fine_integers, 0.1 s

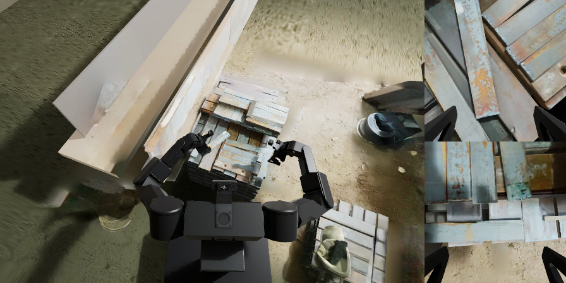R 455 -307 87, 20 44 -87, 92 -40 1, 95. L 491 85 102, 27 -43 -86, -84 -54 0, 80. Camera -163 41 1288, 50 1 -86, 2 -100 1
45521,-30686,8663,-23433,-15408,-6218,9458,49057,8508,10236,24604,-13532,6744,7956

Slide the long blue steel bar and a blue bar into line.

45266,-31512,8251,-23709,-15244,-6058,9487,49064,8517,10245,24612,-13514,6756,8004
